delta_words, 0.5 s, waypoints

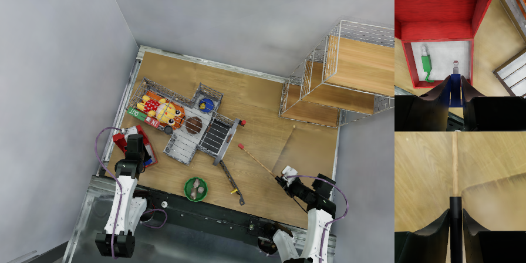R 386 1029 -27, -48 73 48, 69 -2 73, 18. L -248 1022 101, -15 89 44, 93 -2 37, 14. Camera 1117, 0 98 19, 100 0 0

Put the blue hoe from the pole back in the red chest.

R left 7 down 6 near 7 tipleft 2 close 18 L left 7 down 15 tipaway 1 ccw 2 tipleft 2 close 14
